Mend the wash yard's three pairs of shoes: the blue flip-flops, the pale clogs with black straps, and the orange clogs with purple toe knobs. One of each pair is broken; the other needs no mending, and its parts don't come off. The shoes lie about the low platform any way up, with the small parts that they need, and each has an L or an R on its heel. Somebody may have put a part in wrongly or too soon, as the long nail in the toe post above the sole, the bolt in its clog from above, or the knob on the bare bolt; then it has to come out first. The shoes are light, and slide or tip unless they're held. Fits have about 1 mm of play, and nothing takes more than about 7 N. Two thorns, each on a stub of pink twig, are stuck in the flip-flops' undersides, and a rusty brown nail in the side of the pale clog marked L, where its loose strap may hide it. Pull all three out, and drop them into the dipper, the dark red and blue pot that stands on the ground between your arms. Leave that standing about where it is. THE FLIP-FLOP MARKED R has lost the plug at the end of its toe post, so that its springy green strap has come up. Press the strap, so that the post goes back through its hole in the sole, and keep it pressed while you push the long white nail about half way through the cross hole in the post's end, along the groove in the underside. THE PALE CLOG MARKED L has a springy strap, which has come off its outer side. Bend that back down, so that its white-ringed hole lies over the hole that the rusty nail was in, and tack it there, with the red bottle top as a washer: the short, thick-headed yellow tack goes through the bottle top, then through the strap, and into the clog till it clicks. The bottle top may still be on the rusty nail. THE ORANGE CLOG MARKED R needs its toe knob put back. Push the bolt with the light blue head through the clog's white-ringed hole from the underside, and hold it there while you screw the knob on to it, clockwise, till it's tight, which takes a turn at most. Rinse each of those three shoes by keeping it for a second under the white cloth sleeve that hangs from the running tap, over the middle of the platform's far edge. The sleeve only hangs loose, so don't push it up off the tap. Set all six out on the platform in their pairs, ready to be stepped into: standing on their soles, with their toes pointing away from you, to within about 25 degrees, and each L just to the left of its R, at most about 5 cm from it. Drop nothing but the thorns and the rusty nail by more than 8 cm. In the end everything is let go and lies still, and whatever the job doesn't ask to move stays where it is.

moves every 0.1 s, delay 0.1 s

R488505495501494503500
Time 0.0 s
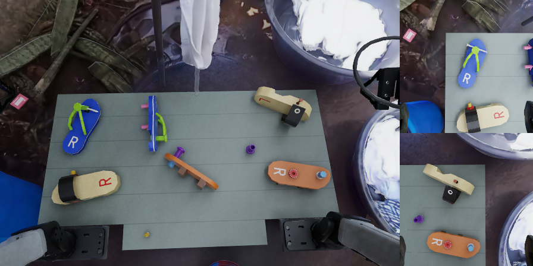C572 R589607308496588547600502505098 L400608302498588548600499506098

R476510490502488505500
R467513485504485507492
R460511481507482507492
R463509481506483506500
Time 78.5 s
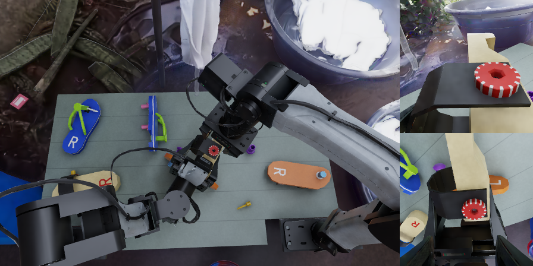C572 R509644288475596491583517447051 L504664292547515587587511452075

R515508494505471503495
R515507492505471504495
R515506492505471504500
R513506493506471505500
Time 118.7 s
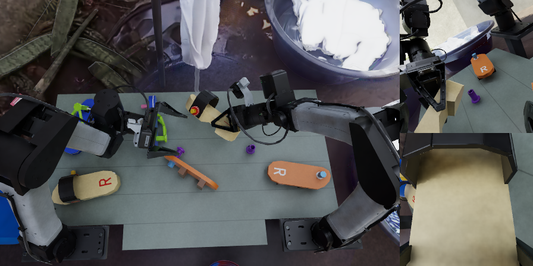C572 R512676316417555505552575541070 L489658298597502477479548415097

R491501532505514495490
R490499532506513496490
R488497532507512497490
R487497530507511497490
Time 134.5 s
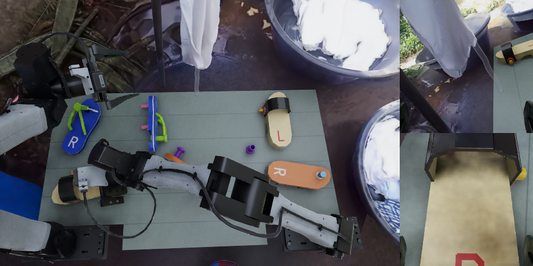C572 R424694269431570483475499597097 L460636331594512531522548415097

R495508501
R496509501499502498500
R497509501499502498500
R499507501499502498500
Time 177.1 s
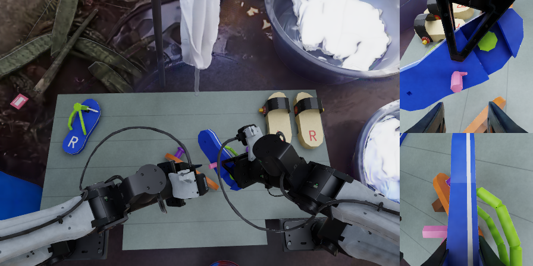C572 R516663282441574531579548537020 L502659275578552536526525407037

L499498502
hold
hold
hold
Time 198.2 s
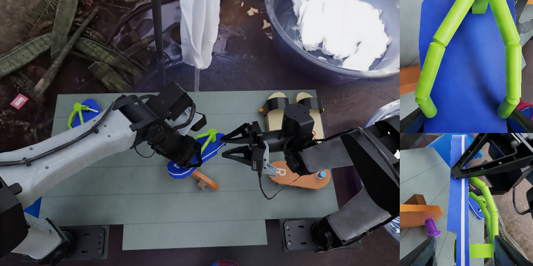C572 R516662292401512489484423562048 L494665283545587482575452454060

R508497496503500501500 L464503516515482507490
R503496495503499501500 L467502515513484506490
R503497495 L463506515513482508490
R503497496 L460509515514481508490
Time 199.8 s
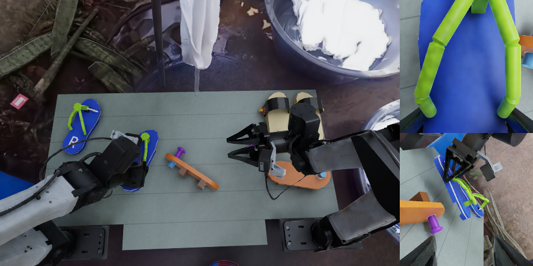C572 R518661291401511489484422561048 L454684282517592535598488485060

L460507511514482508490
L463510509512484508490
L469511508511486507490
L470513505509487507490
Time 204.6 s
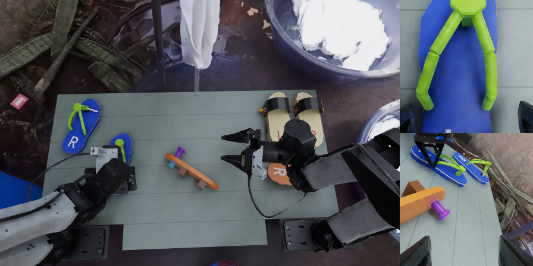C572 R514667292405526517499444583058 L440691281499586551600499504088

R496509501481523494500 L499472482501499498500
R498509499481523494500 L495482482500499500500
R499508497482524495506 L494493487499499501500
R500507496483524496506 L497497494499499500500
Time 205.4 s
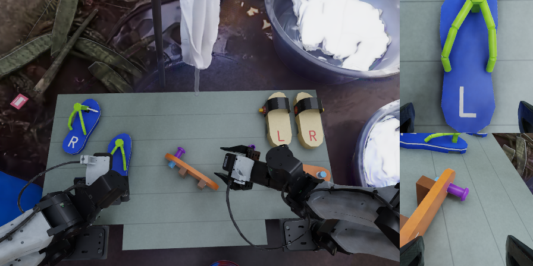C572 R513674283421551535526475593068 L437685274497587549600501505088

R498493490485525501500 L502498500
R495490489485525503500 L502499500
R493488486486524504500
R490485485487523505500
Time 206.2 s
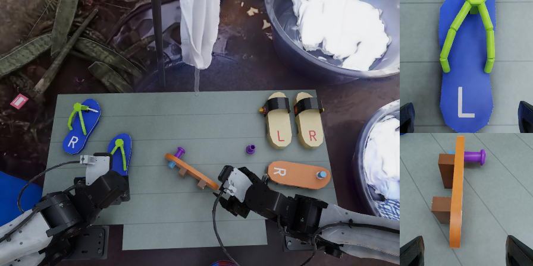C572 R515677270438567540552497585068 L438684274497587550600500505088

R491501492496503500500
R491501493497502499500
R491500495
R490498496498501500500
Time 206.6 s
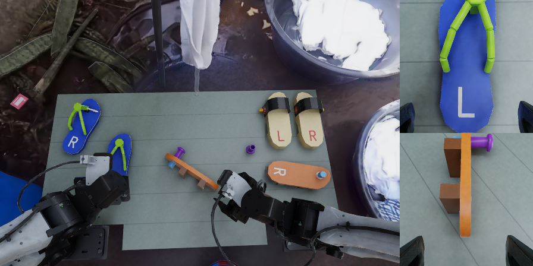C572 R515679267441571538553498585068 L438684274497587550600500505088

R489499499
R488500502500502501500
R486501503
R487498503500502502500
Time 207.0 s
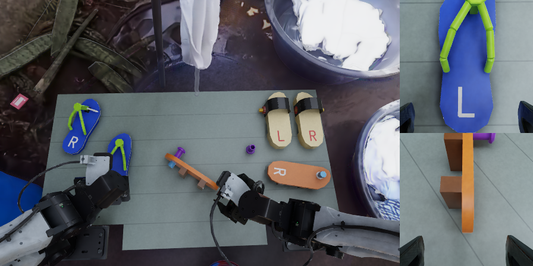C572 R515682266442573537553499585068 L438684274498587550600500505088

R488496502
R488493502501502503500
R488493502501502503500
R489494502501501503500
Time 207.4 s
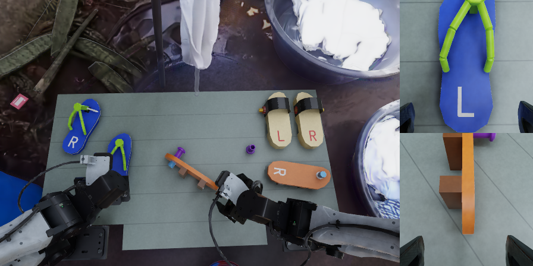C572 R515682266443573537554499584068 L438684274498587549600500505088

R489494502501501503500
R491495502
R494496501
R497498501
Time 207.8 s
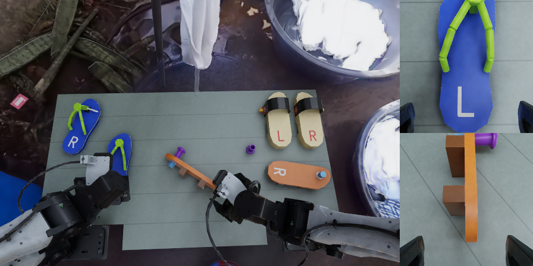C572 R512681267441571538554500584068 L438684274498587549600500505088

hold
hold
hold
R494503502500499500500
R488507504500498500500
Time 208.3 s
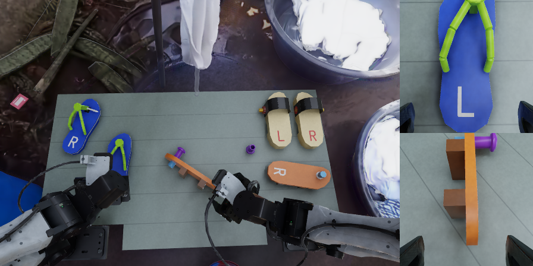C572 R511681267441571539555500584068 L438684274498587549600500505088

R484514506
R485518507
R491515505500497498500
R494513506
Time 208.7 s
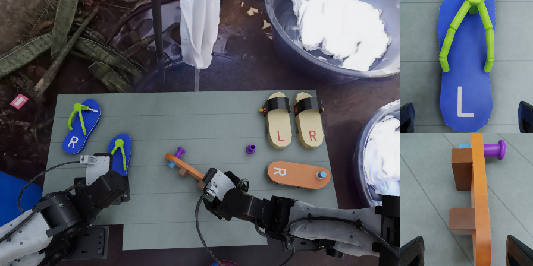C572 R505685269440570538554500584068 L438684274498587549600500505088

R495511508
R494512508500499499500
R497512506
R499509505
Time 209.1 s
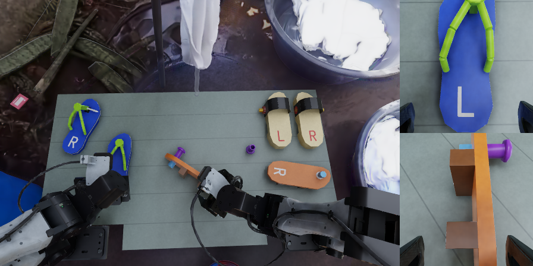C572 R502688271440570539554500584068 L438684274498587549600500505088

R500508504
R499508504
R499509504
R500510504
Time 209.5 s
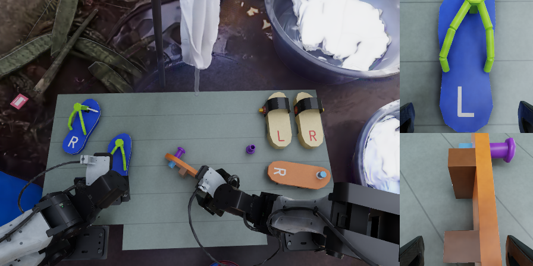C572 R501690271440570539554500584068 L438684274498587549600500505088

R500508504
R502506503
R503504503
R503503502
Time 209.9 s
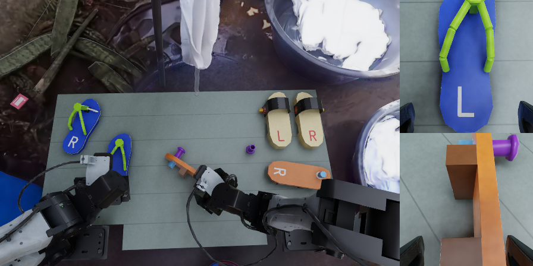C572 R501691272440570539554500584068 L438684274498587549600500505088

R503503502
R503503502
R503503502
R503502501
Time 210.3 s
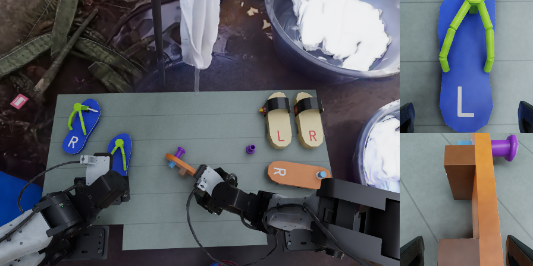C572 R501692272440570539554500584068 L438684274498587549600500505088

R502502500
R502501499
R502501499
R502501500
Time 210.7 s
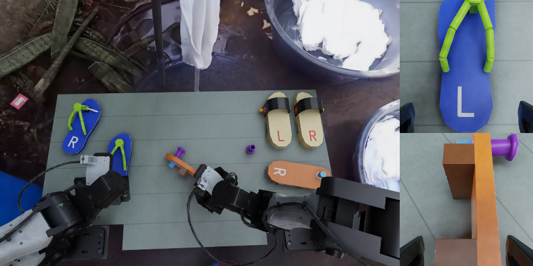C572 R501692272440570538553500585068 L438684274498587549600500505088

R502501500
R502501500
hold
R502501500
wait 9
R501501499500501499460
R500500499500501499460
R499499500500501500460
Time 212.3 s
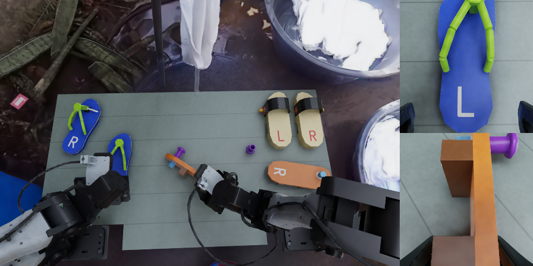C572 R502692273441571538553499585034 L438684274498587549600500505088

R499498500500501501466
R499499500500501500466
R499499500500501500466
R499498501
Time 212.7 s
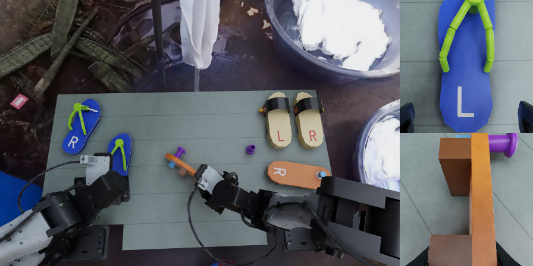C572 R502692273441571538553500585034 L438684274498587549600500505088

R499498501
R499498501
R499499501
R499499501
R499499501
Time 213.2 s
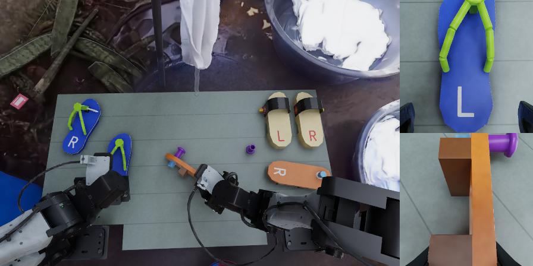C572 R502692273441571538554500584034 L438684274498587549600500505088

R499499501
R499499502
R499499501
R499499501
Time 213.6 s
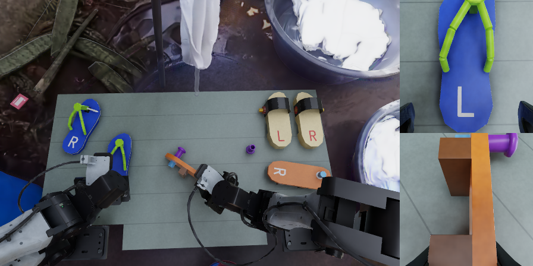C572 R502692273441571538554499584034 L438684274498587549600500505088

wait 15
R495488503502500502490 L505500499496495498500
R492477506504500503490 L510501499491490496500
R493468509508500500490 L521493505487485494500
R492461510512500498490 L528487510486482492500
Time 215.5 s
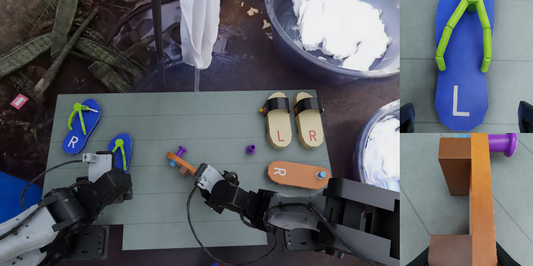C572 R502690274444573540555497583034 L441684274495590542599501510088

R492469510515500492490 L535482514486480491505
R492479508517499488490 L534482515486478491505
R494488507514499491490 L522489510490483493500
R495488508515499490490 L521489510489482493500
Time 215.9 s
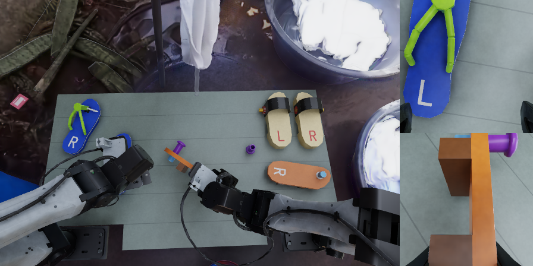C572 R501683275452573548553481582034 L453677280496595530596496527092

R496489508516499486490 L522488510487481494500
R495491506513499489490 L520490511490484494500
R493491507514499489490 L523488512490483494505
R496492507515499486490 L523486510486482495505
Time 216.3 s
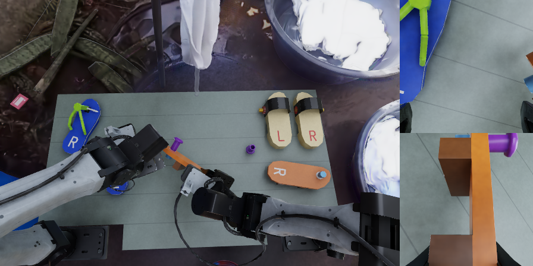C572 R500680277460572557549465580034 L460673282496598519591496540094

R496495505513499488490 L521489511489484495500
R495492506515499487490 L523488512489483494500
R496492507516499485490 L523486511487482495500
R496493506514499488490 L520489511489484495500
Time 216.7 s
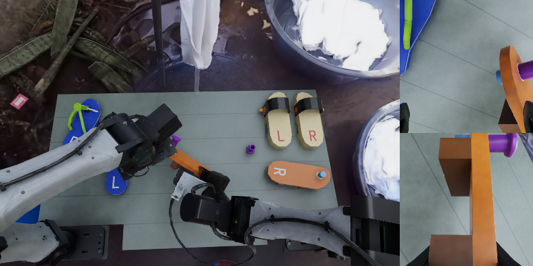C572 R498679278470570564541448575034 L469668287497600507585499553096

R495491507515499487490 L523489511489484495500
R496491507516499485490 L524488510488485497500
R496492506514499488490 L521491510490487497500
R496491506516499487490 L516496510494489497500
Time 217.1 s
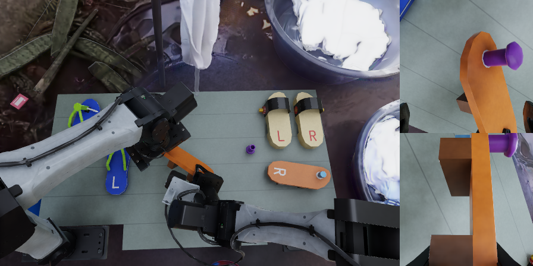C572 R497677279477565572532435569034 L478663291501600498578501563096

R497490507518499484490 L511498511495490498500
R494489506520499481490 L506502509497492499500
R494488507521499480490 L501505506497494500500
R494486508522499481490 L497506503497495500500
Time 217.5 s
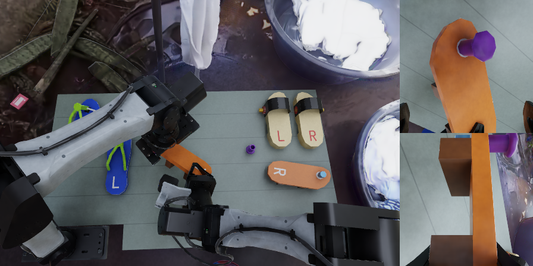C572 R495675281487558581517421559034 L482663293503600496574500567096

R494485508522499481490 L496505502497496500500
R495485508522499481490 L496504502498496500500
R495486507521499483490 L496503502498496500500
R496488505518499487490 L495503502498497501500
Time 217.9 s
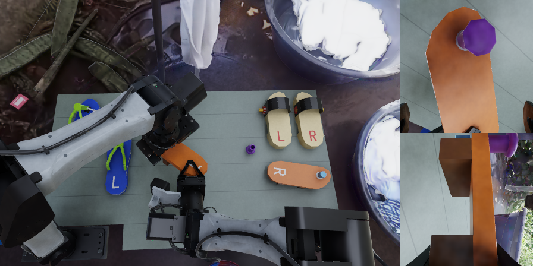C572 R493672283496545589500411545034 L482663293503600496574501568096

R497489505518499486490 L495503502498497501500
R496489506518499484490 L496503502498497501500
R497491505515499487490 L498503501
R499494503512499488490
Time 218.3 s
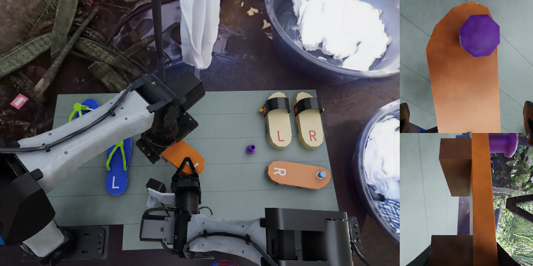C572 R492670284500533594487407533034 L481664294503600495572502570096

R501497502510499488490
R500498501508499492490
R500499500507499494490
R500497500506499496490
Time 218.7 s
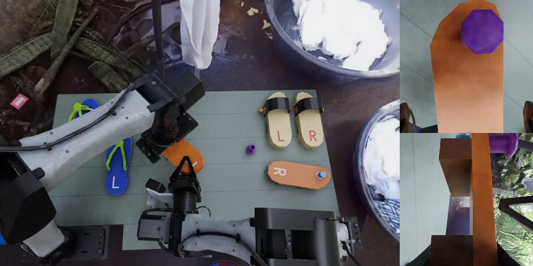C572 R492670285502530596481406529034 L481664294503600494572502570096

R500498499506499497490
R500498499505499497490
R500499499505499497490
R500499499504500497490
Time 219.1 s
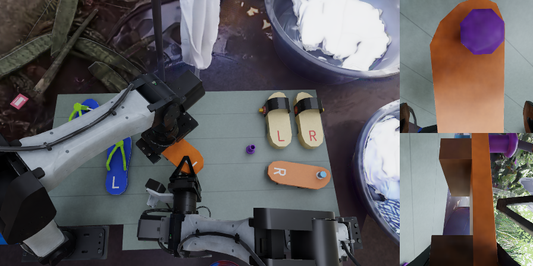C572 R492669285502527596479406527034 L481664294503600494572502570096

R500499499503500498490
hold
hold
hold
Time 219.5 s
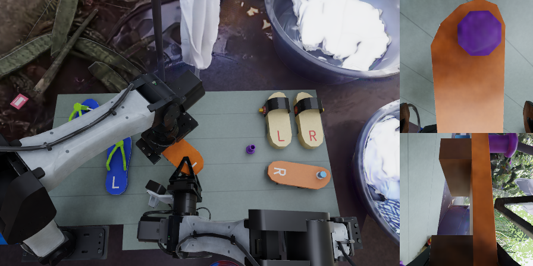C572 R492669285503524597476406524034 L481664294503600494571502570096

hold
hold
hold
hold
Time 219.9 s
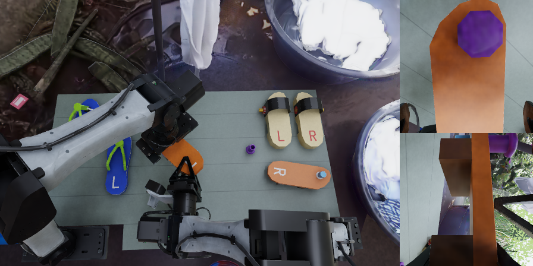C572 R492669285503524597478406524034 L481664294503600494571502570096

hold
L501503504499499500500
L503506509498498501500
L501514506497498502500
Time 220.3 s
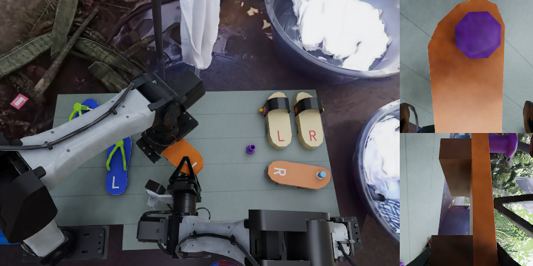C572 R492669285502524597478405524034 L482664295502600494571503570096

L498518500497499502500
L497518496497499502500
L496517494497499502500
L494518492496499503500
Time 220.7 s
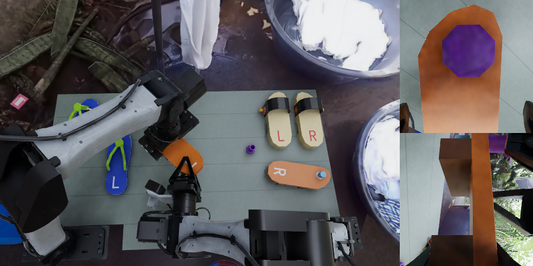C572 R492669285502524597478405524034 L482668296500600492570506571096

L493518492496500503500
L495514493497500502500
L496513495
L498513495499500500500
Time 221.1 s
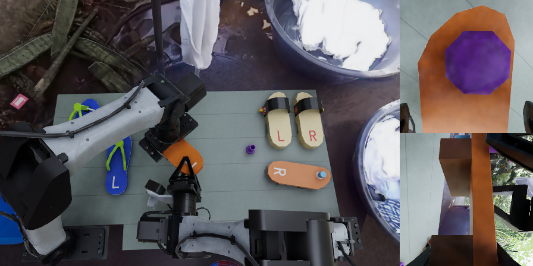C572 R492669285502524597478405524034 L481671295499599490570508571096

L498515495
L497514494499501501500
L497511493
L497509493
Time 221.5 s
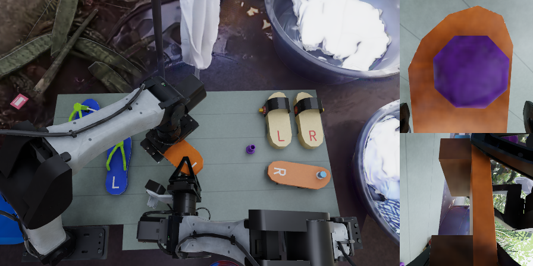C572 R492669285502524597478406524034 L481673296500600491570506571096

L497508493
L497507494
L497507493
L497507493
L498505494
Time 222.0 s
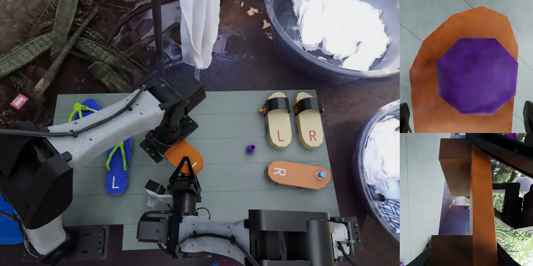C572 R492669285502524597478406524034 L480674295499599490570508571096

L500503497
L501501498
hold
hold
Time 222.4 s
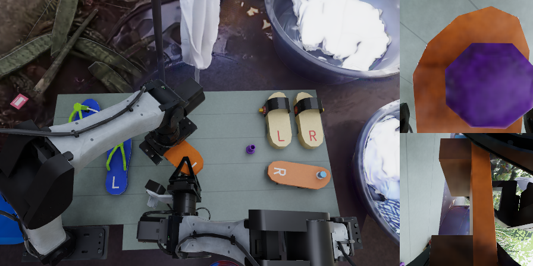C572 R492669285502524597478406524034 L480675294499599490570508571096

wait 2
L500500500500500500460
L500500500500500500460
L500500500500500500460
L499499500500500500460
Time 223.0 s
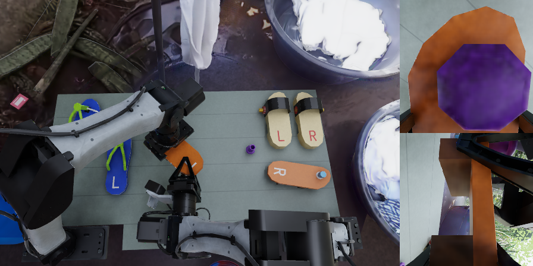C572 R492669285502524597478406524034 L480675295499600490570508571070

L500499500500500500460
L500499500500500500460
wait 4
R501500501500500500529
R501500501500500500529
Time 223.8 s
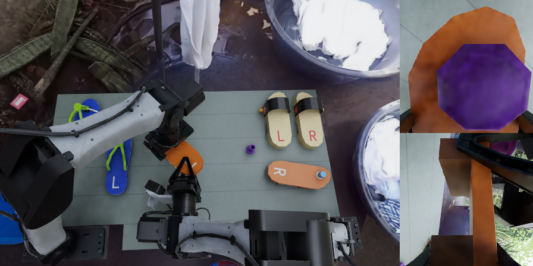C572 R492669285502524597478405524038 L480675295499600490570508571070

R501501501500500499523
R501502501
R501502500
R501502500
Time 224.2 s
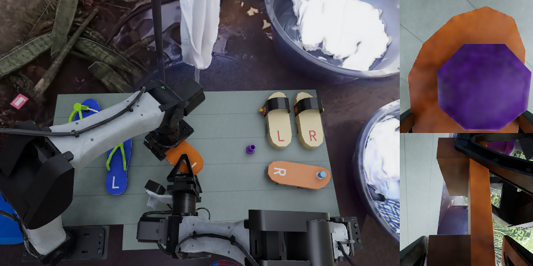C572 R492668285502524597478405523062 L480675295499600490570508571070

R501502500499501502500
R501502500499501505500
R501502493498502508500
R501503487496503511500
R499500474496503512500 L500500501
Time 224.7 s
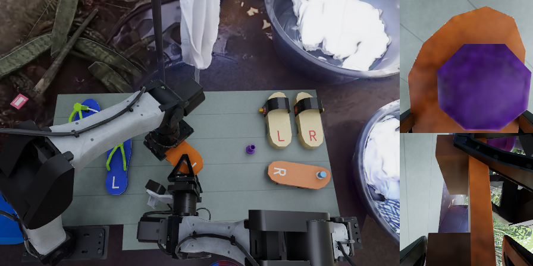C572 R493668284504524597478406524062 L480675295499600490570508571070

R495498464497503512500
R493496462499501509500 L506497506504504500490
R493495465500500508500 L512493512507507499490
R495497476500500506500 L521498515509513500490
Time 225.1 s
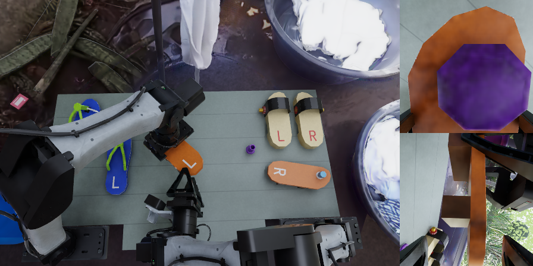C572 R492665273503524597474407524062 L481675295499600491571507571070

R496500484499501505500 L528505516511518502490
R499502492499501504500 L533513513512523503490
R500503496499502504500 L535517512513525504490
R500503496499501503500 L532515510513526504490
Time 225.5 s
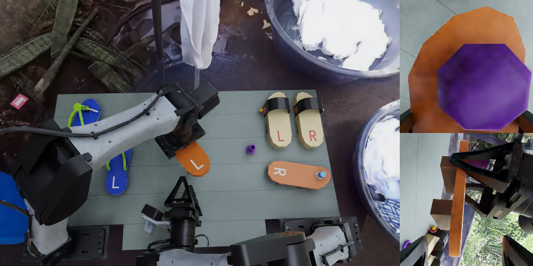C572 R491664270502523597476406523062 L490679297496600499583503556070

R500504496 L529513509514526505490
R500504496 L519514503513527506490
R500503496 L512515498512527508490
R500503497 L507508495513527507490
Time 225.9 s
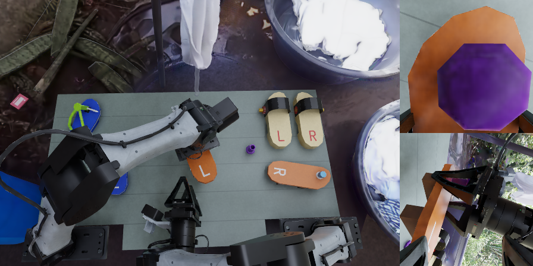C572 R491664269502523597477405523062 L498684297495599511594501533070

R500502498 L503504492513526507490
L501504489512523505490
L501501488511520503490
L499500493508514501490
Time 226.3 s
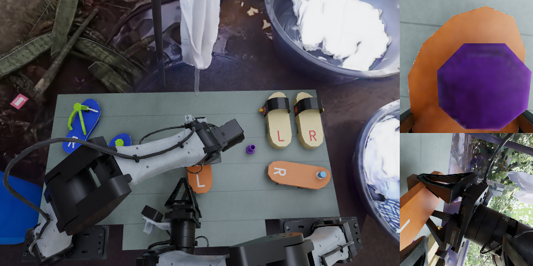C572 R491665269502524597479405524062 L498692291492598519599506511070

L500498499507508500490
L500497504506504499490
L500497505506503499490
L500498504505503500490
